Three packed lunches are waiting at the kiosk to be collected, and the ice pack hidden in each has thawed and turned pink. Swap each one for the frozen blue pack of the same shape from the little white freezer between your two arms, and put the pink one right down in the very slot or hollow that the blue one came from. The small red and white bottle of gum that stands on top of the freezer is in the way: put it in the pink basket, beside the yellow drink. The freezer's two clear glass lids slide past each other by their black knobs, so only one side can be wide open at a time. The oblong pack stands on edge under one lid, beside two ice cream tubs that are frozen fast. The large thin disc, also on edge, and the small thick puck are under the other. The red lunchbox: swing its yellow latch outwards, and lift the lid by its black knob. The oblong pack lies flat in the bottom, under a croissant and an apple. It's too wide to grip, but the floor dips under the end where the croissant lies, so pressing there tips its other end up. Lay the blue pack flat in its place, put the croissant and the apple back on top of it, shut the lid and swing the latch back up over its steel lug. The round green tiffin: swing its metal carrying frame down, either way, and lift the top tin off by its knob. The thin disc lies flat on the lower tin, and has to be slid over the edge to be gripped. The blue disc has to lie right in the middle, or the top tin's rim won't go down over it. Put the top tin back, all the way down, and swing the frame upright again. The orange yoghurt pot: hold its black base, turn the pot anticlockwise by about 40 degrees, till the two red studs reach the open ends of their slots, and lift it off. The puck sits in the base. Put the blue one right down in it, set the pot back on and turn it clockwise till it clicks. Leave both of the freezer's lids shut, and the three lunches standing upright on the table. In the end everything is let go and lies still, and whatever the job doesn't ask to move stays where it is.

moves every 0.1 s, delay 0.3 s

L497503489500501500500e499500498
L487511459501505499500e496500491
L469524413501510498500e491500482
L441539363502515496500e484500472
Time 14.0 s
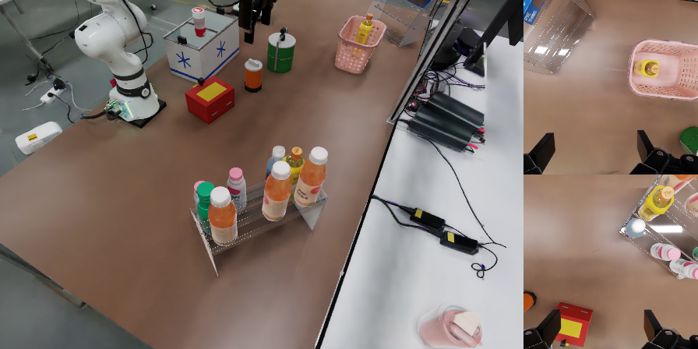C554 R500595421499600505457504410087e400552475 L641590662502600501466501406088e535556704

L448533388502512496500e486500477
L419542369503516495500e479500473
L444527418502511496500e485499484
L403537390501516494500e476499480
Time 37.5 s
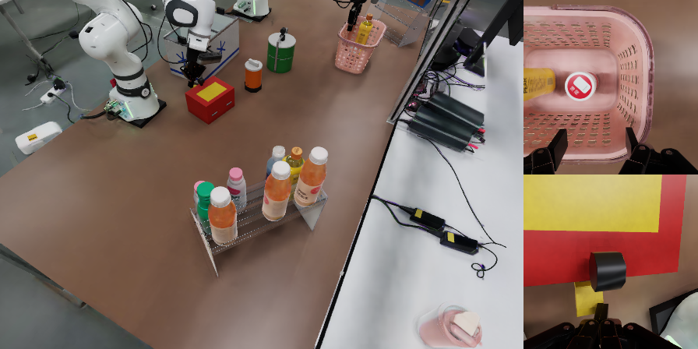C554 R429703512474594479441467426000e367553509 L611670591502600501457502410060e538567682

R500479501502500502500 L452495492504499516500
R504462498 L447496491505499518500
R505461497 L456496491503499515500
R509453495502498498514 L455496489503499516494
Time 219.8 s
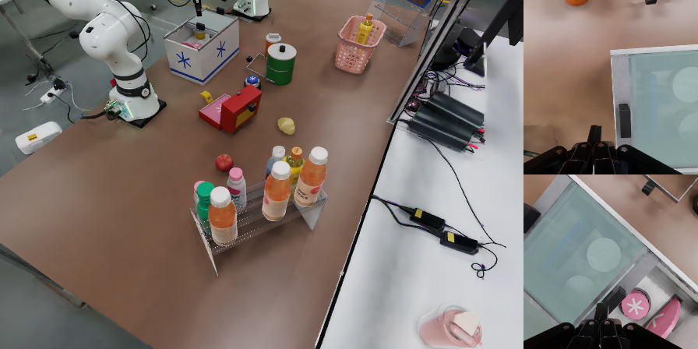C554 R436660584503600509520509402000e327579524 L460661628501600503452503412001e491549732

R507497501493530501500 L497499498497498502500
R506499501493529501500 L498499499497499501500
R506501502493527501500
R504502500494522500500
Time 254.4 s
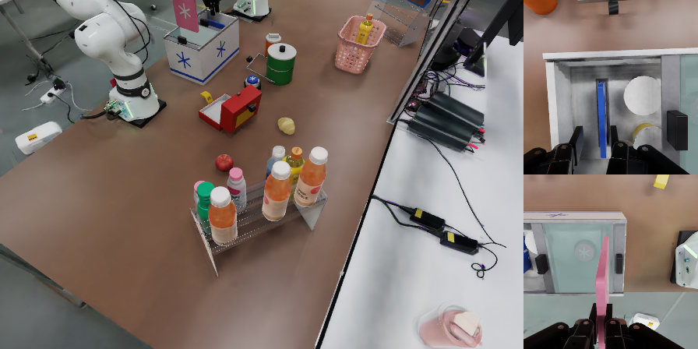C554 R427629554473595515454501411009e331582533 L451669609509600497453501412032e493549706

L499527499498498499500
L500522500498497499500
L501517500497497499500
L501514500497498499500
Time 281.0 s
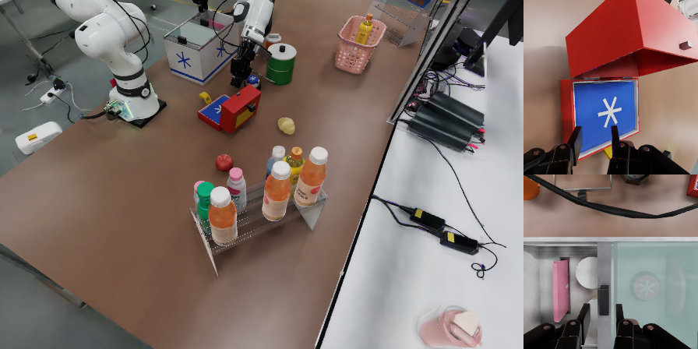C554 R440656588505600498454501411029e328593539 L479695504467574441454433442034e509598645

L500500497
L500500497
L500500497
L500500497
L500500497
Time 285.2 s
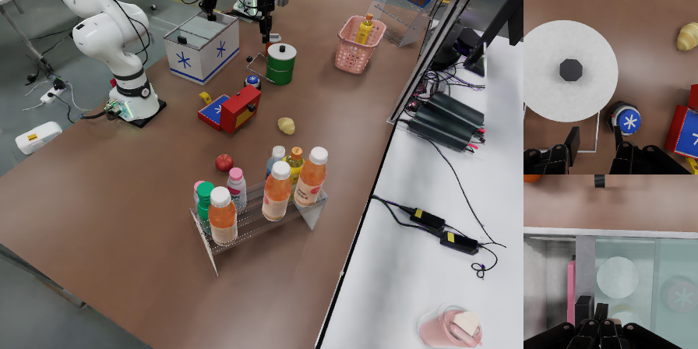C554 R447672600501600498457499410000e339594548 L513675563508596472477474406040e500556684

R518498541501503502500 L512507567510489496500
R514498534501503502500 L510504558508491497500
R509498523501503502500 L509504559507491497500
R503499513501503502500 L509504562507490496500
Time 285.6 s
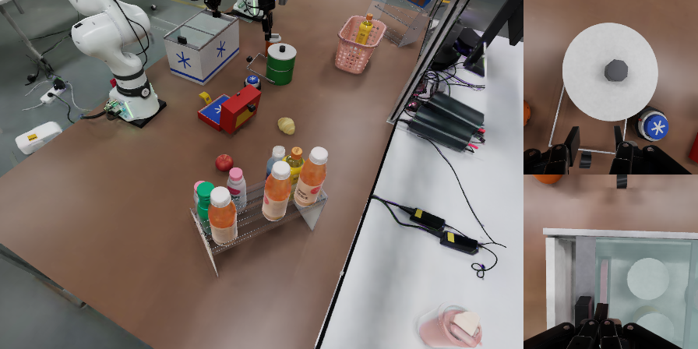C554 R452672610502600499457500410000e346594552 L516678575513597480483482403040e502554689

R499499506501503502500 L510505565508489495500
R498499505500503502500 L508503558507491496500
R498499505500503502500 L506502553506492497500
R498499505500503502500 L506501549505493497500
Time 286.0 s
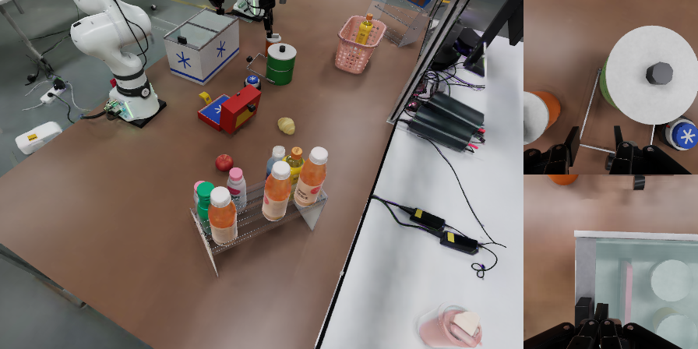C554 R455672614502600499457500410000e350595555 L518680585517598487489489401040e503552693

R498499504501502502500 L506502546505493497500
R499499504 L505501543504493497500
R500500504 L504500538503494497500
R500500504 L504499535503495497500
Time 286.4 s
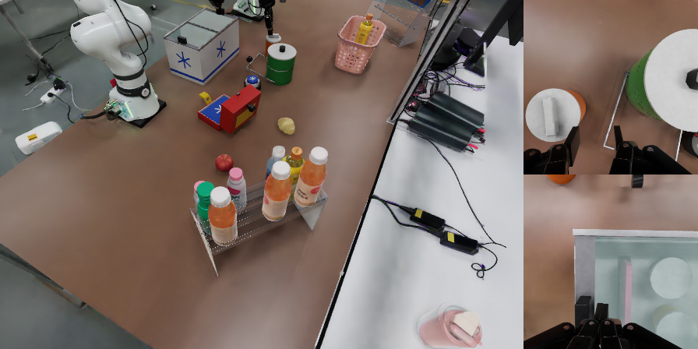C554 R454671615501600499455500410000e350595555 L519682595520598494495495400040e504551697

R500500504 L503499533502496498500
R500500504 L503498531502496498500
R500500503 L503498531502496497500
R500500503 L504498531502496497500
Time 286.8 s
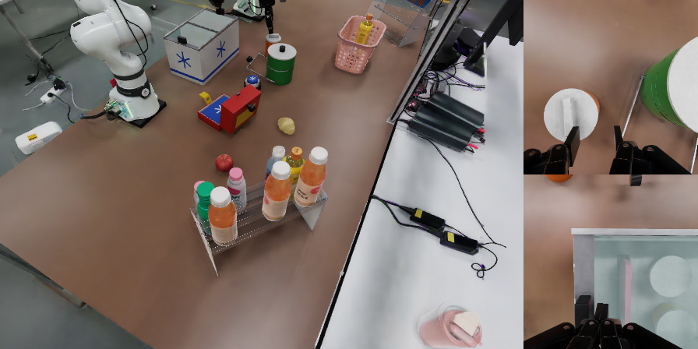C554 R454671615500600499455499411000e351595555 L520683600522598497498498400040e505550700

R500500503 L503498528502496497500
R500500503 L503497525501496498500
R500500503 L502497522501497498500
R500500503 L502497521501497498500
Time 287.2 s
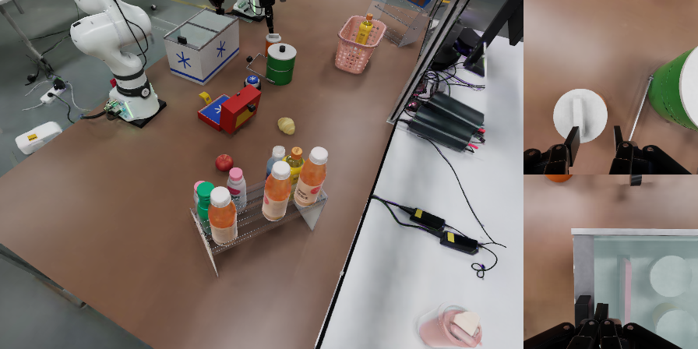C554 R454671615500600499455499411000e351595555 L520683604522597500500500400040e505550701

R500500503 L503497521501498498500
R500500503 L503496520501498498500
R500500503 L501496517
R500500503 L500495512
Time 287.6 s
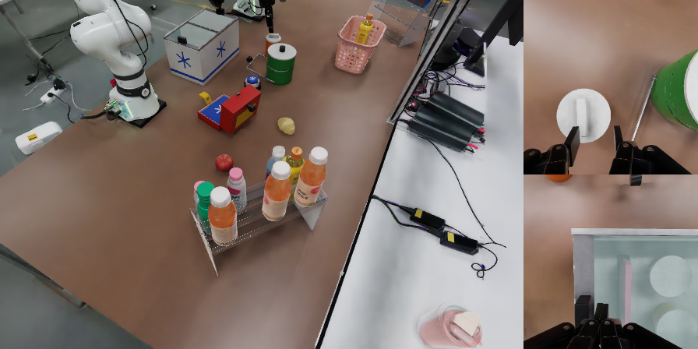C554 R454671615500600499455499411000e351595555 L520684605523597501501501400040e506550702

R500500503 L500496506
R500500503 L500498502
R500500503
R500500503 L501502497
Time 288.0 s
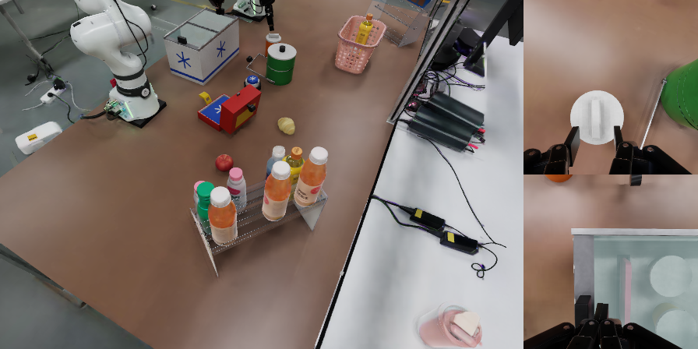C554 R454671615500600499455499411000e351595555 L520683609524597502502501400040e506549705

R500500503 L501502497
R500500503 L501502497
R500500503 L501502497
R500500503 L501502497
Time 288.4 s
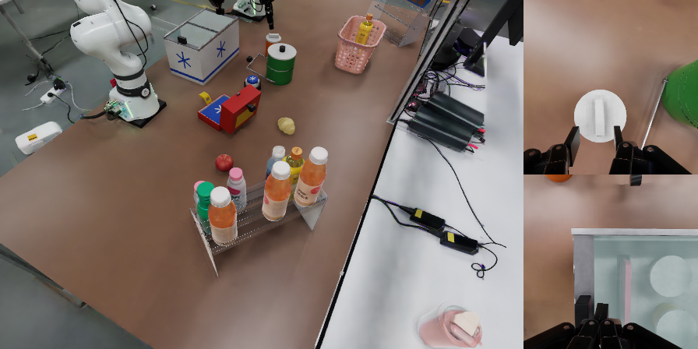C554 R454671615500600499455499411000e351595555 L520682610524597501502501400040e507549706

R500500503 L501502497
R500500503 L501502497
R500500503 L501502497
R498486499 L503506498
R495472494 L505510498
R493460490 L507513498
R492463479504495498540 L510525497
R489475466507489498540 L513536497
R488491458506487499540 L513537498
R487502448508483498540 L510529500
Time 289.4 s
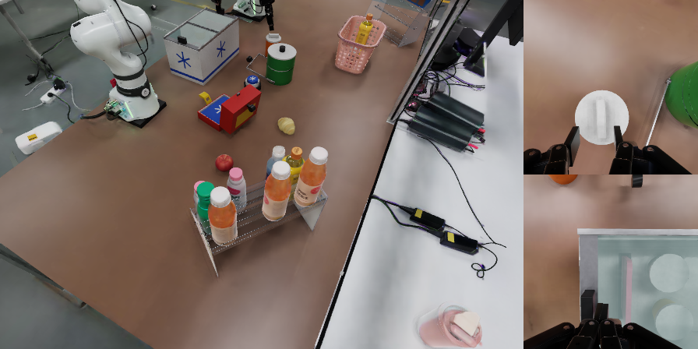C554 R454665616500600502455502411001e350593554 L521684610524597502502502400040e506549704

R487506444510481497540 L507517500
R487506439513478497540 L504506500
R485505437514477496535 L503500499
R484505436515476497522 L503498498
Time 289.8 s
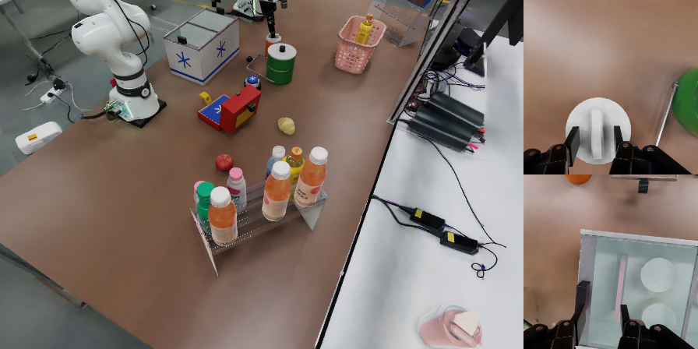C554 R452659610501599511466510407046e345588548 L523693610525597503502502400040e505551697

R483506437515476497509e478470451 L503498498
R485507439515476496500 L503498499
R486508442515476496500 L502498501
R488509445515476495500 L501499502
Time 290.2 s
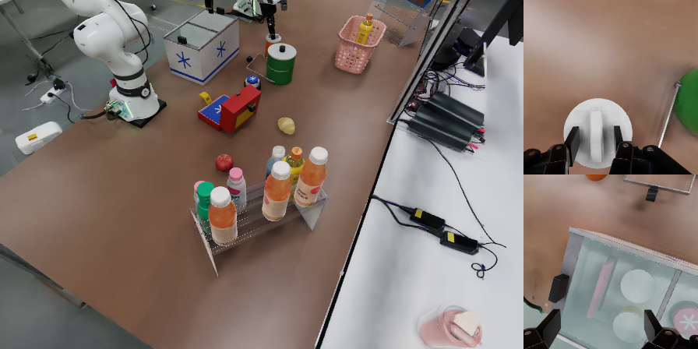C554 R450658597501597525488525404087e337583539 L524695610525597502502502400040e504551696

R490510448515476494500 L499499502
R493511451515477493500 L498499502
R494512453515477493500 L498499503
R496515455515477492500 L498499503
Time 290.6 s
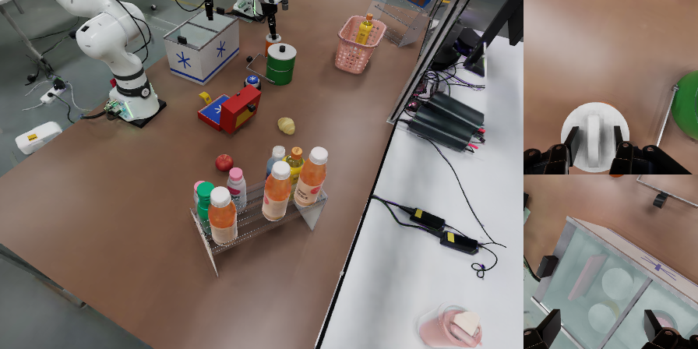C554 R449657582498590543514543411087e335576528 L525694609525597501502501400040e505551696

R497518458516477492500 L498499502
R498522461516476492500 L499499502
R500526464516476491500 L499498501
R502528465516476491500 L499498501
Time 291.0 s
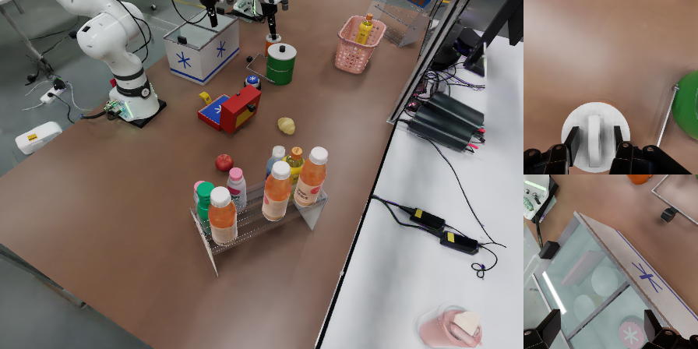C554 R451658572496584554533552421087e338571524 L525695610524597502502501400040e505551696

R504529466516477491500
R505528468516477491500
R504528469516476491500
R504529470515475491500
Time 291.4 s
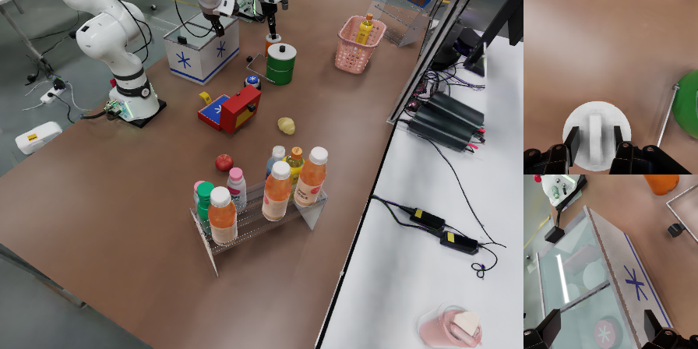C554 R455663561492575566557558442087e351561519 L524694610524597501502501400040e505551697

R505529471514474491500
R508529473513473491500
R510530474513473490500
R512531476513472490500
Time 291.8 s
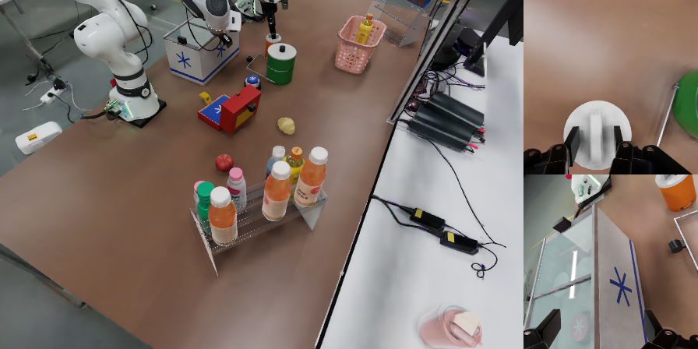C554 R460668553487565575573557463087e372554510 L524694610524597501502501400040e505551697

R513532478513472489500
R515533480513472489500
R515534481513472489500
R516535483513472488500
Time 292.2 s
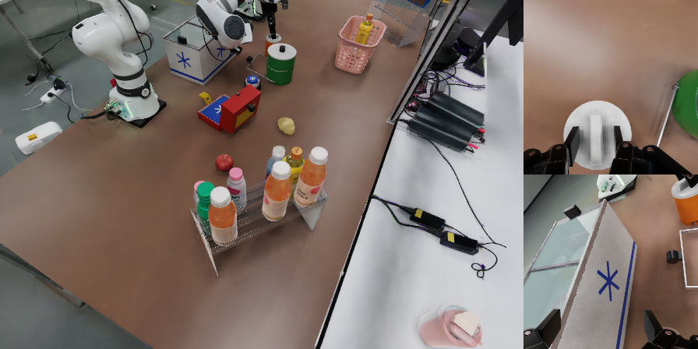C554 R466673546478559578584552484087e392551496 L524694610524597501502501400040e505551697

R517535484512472488500
R518536485512471487500e563545455
R519536486511470487500
R519535489510469488500
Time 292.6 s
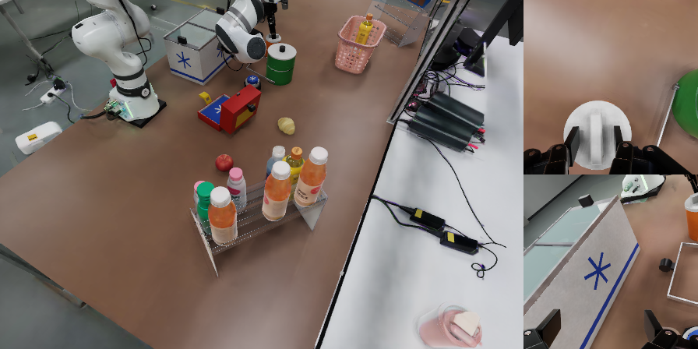C554 R475679540468553579591541509087e412557476 L524694610524597501502501400040e505551697

R520535491509468488500
R522534493508468488500
R524535493507468488500
R514529495505475492500
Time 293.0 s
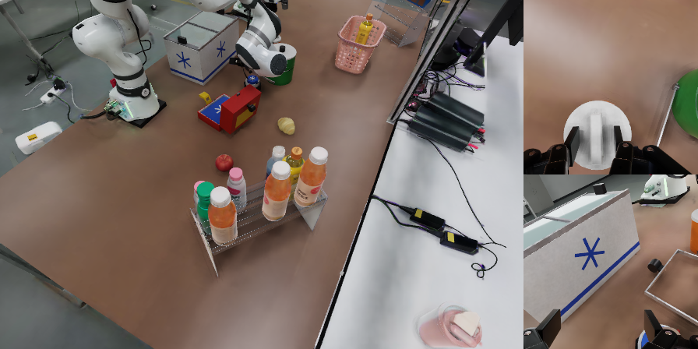C554 R487687534457550576590524535087e429571464 L524694610524597501502501400040e505551697

R513531496504475493500
R512533495503475493500
R511532495503475493500
R510532497502478494500
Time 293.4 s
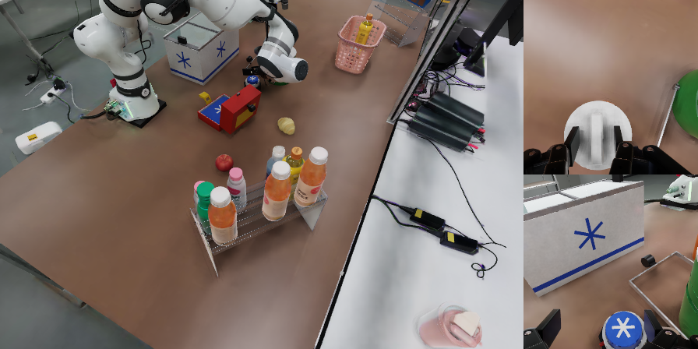C554 R497693532449550570585513552087e440583461 L524694610524597501502501400040e505551697

R506532498501480495500
R503530498500482496500
R499526498500483497500
R496523498499484497500
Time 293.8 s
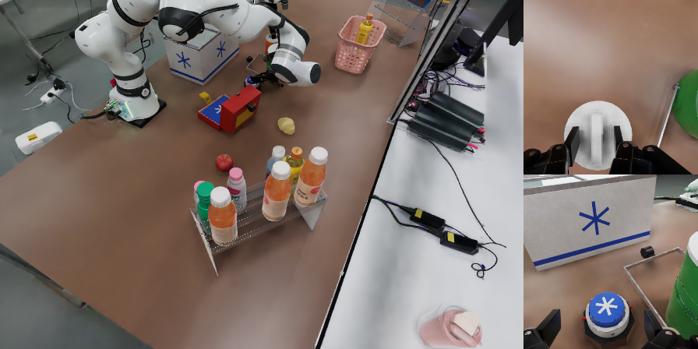C554 R504698530443551564577505564087e448594462 L524694610524597501502501400040e505551697

R494520498499485497500
R493519498499486497500
R492518498499486498500
R491518498498486498500
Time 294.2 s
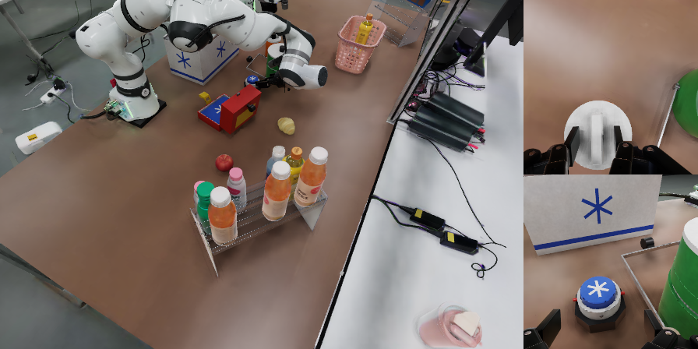C554 R509704530440552561572501570087e453603464 L524694610524597501502501400040e505551697

R491518499498487498500
R489516500498488498500
R486514500498489499500
R484512499498489499500
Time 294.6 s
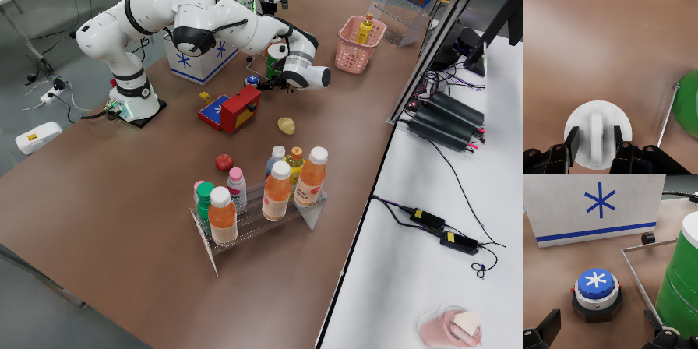C554 R511706529439552559569500572087e454607465 L524694610524597501502501400040e505551697

R483512499498489499500
R483511499497489499500
R483511499497489500500
R486510501498491500500
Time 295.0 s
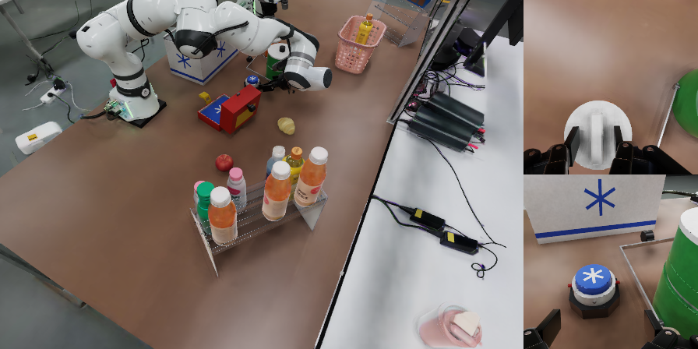C554 R512706529438552559569499573087e455608466 L524694610524597501502501400040e505551697

R491507501498494500500
R496504499
R499501497
R501499496
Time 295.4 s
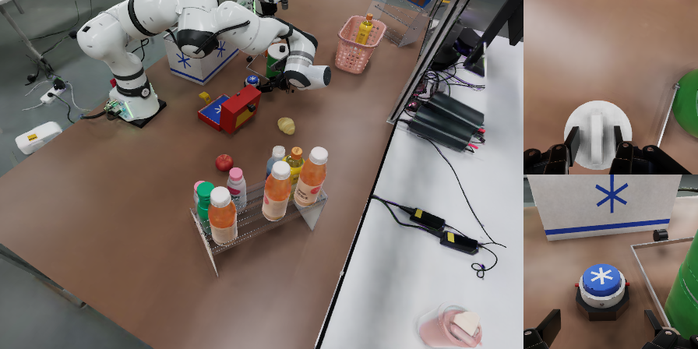C554 R508709530434554552562500579087e456609468 L524694610524597501502501400040e505551697

R501498497
hold
hold
hold
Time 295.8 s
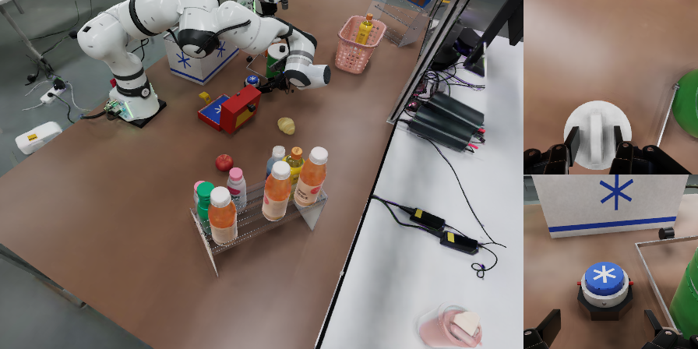C554 R508709529433554551561501579087e456609468 L524694610524597501502501400040e505551697

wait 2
R499499501
R499499502
R499499502
R499499502
R493503508
R488508514
R485511516
R486512515
R488511512
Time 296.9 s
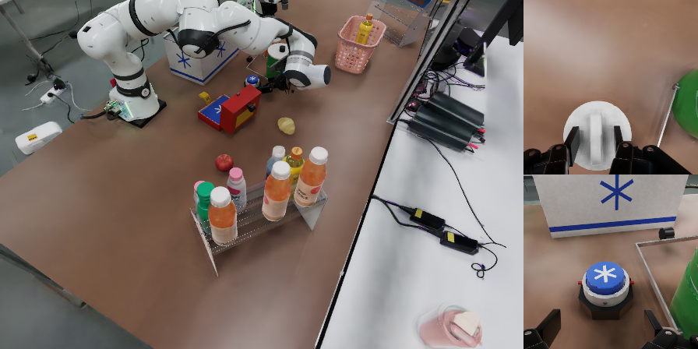C554 R507710529433554551561501579087e456609468 L524694610524597501502501400040e505551697

R490509510
R491508509
R491507508
R491507508
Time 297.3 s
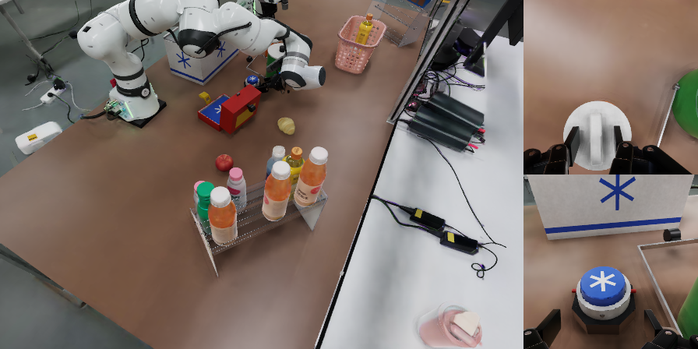C554 R503713534432553550560501580087e456609469 L524694610524597501502501400040e505551697

R491506508
R491505507
R492504506
R493503505
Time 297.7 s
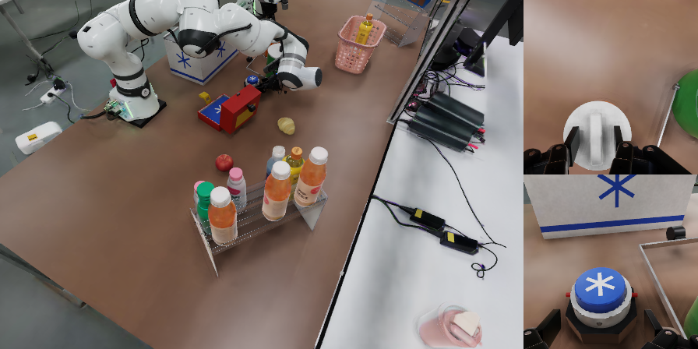C554 R500716536432553550560501580087e456609469 L524694610524597501502501400040e505551697

R493503503500502498500
R493502502500502497500
R492502502500502498500
R494500501499502498500
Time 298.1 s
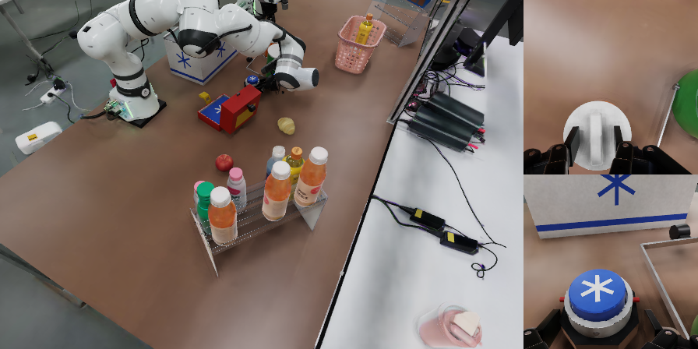C554 R498718538431552550560501580087e456609469 L524694610524597501502501400040e505551697

R496499500
R499497500499502497500
R500497499499502497500
R500496499499502498500
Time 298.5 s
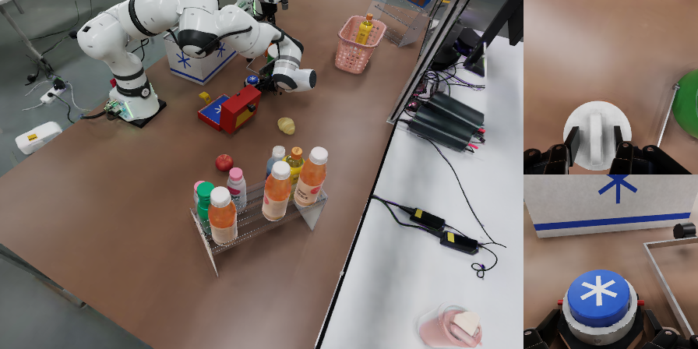C554 R496719539431552551560501580087e456609468 L524694610524597501502501400040e505551697

R499496499
R499496499
R499497500
hold
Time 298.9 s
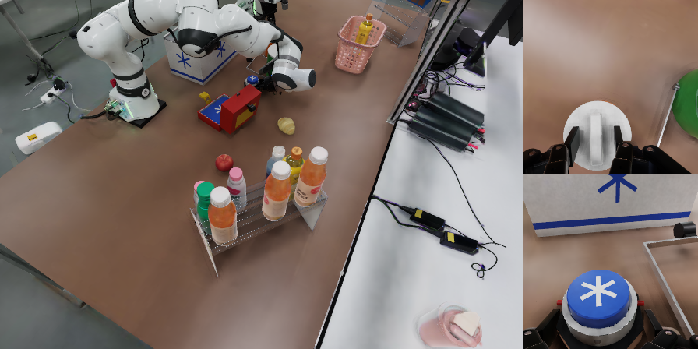C554 R496719539432553551560501580087e455608468 L524694610524597501502501400040e505551697

hold
hold
R501502500
R501502500
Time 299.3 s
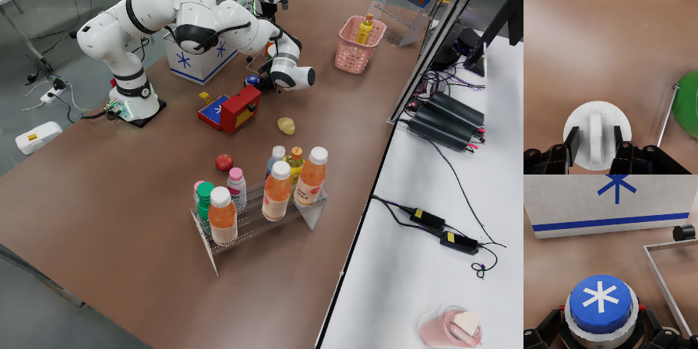C554 R495718539433554551561501579087e455606468 L524694610524597501502501400040e505551697

R502502501
R501501501
R502501502
R502501502
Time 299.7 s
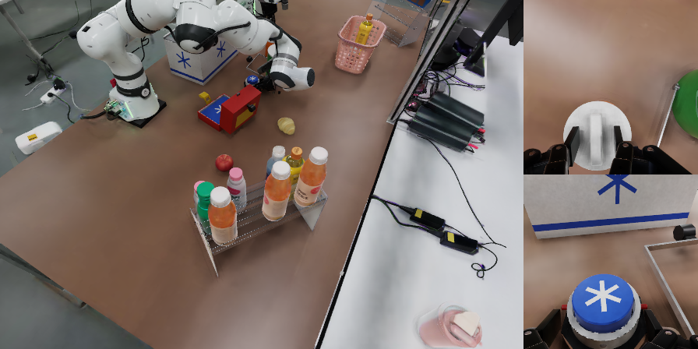C554 R495718538434554552562501579087e455605468 L524694610524597501502501400040e505551697

R502501501500499500460 L500500500499500500460
R502501501500500500460 L500500500499500500460
R502501500500500500460 L500500500499500500463
R502501499500500500460 L500500500499500500479
R502501499500500500460 L500500500500500500488
R502501499500500500460 L500500500500500500488
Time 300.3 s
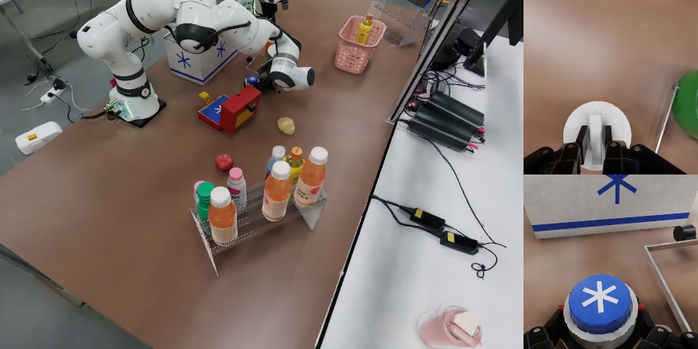C554 R495718539433554552561501579078e455605468 L524694610524597501502501400017e505551697

R502501499 L500500500500500500488
hold
hold
hold
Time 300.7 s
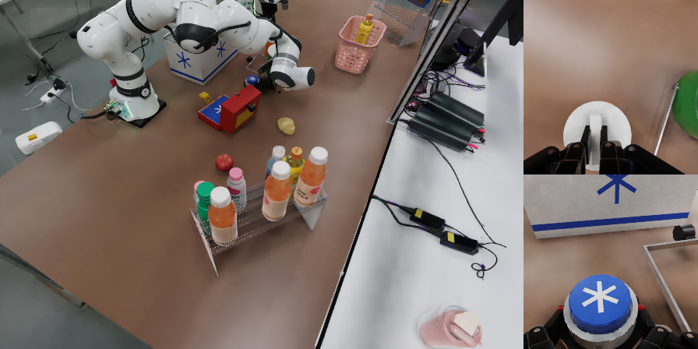C554 R496718539434554552562501579078e455605468 L524694610524597501502501400013e505551697

hold
R499502500 L500493500
R499502500 L500485500
R499502500 L495472496
R499502500 L491458491
R499502500 L491458492
R499502500 L485456487
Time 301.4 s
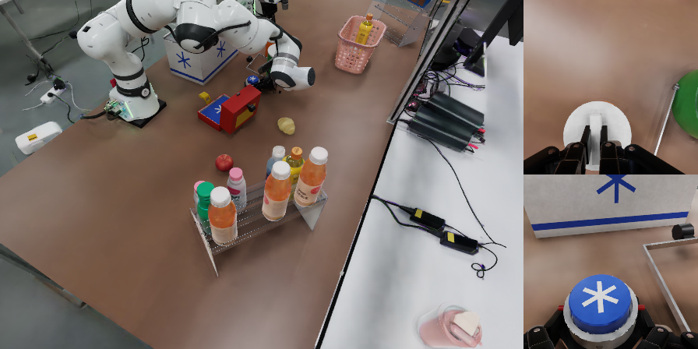C554 R496718538434554552562501579078e455605468 L524694610524597501502501400013e505551697

R499502500 L480458483
R499502500 L475459479
R499502500 L479468484
R499502500 L478470480
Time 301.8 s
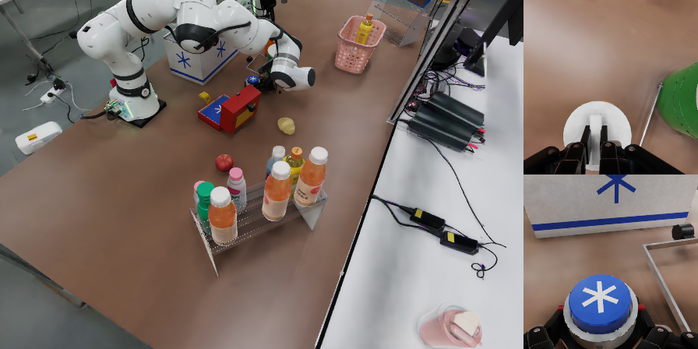C554 R496718538434554552562501579078e455606468 L522685606525597500502500400013e505550700

R499502500 L477471477
R499502500 L475469471
R499502500 L480476476
R499502500 L480478473
